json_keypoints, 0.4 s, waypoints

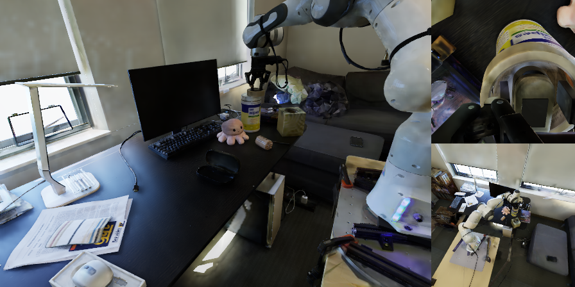R 607 -490 241, 7 -5 -100, 64 77 1, 47. Camera 154 625 504, 50 -75 -44, -85 -53 -5
{"arm": {"points": [599.5, -484.7, 360.5, 585.9, -515.9, 240.7, 628.8, -464.8, 241.1]}}

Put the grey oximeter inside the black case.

{"arm": {"points": [605.2, -488.9, 358.1, 596.0, -520.9, 238.6, 636.1, -472.4, 239.1]}}
